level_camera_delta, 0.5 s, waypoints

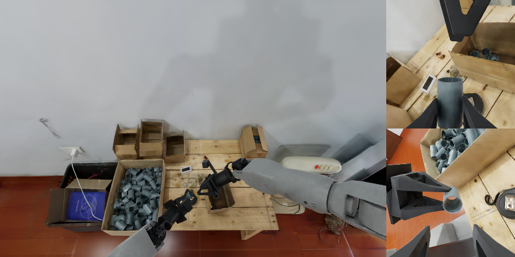R 42 842 288, -78 57 -23, 29 67 68, 45. L -27 879 261, 51 43 74, 63 40 -67, 26. Base. Camera 1084, 1 80 60, 100 -1 0

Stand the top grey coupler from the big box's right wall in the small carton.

R501502497500500500501 L503499500500500500493 B500500500
